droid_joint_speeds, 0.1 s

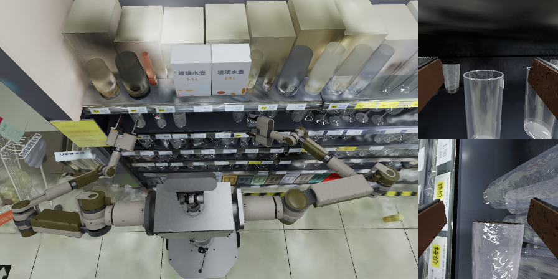R joints -12 10 -117 84 26 -66, 511 -307 73, 64 50 -59, 68 -1 73, 83. L joints 43 12 -115 85 54 -151, 528 363 162, 92 -30 25, -31 -95 -1, 84. Camera -161 -48 1230, 46 -2 -89, -4 -100 0

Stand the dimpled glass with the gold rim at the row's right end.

[0.11, -0.17, 0.00, -0.15, 0.07, 0.37, 0.00, 0.00, 0.00, 0.00, 0.00, 0.00, 0.00, 0.00]
